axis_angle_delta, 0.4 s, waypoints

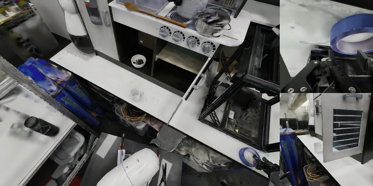R 256 -664 52, 71 0 -71, 0 100 0, 44. Camera 30 -37 857, 50 14 -86, 26 -97 0

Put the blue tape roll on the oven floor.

position: -0.4 -1.4 0.9; rotation: -0.02 -0.21 -0.98 2.4
